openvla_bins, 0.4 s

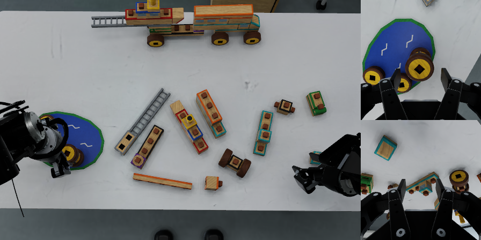R 311 108 904, -28 -9 96, -82 55 -19, 55. L -292 83 911, 2 23 97, 33 92 -23, 66. Camera 1005, 0 -26 -97

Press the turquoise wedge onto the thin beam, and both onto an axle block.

146 124 135 99 149 171 139 140 123 113 155 158 127 193
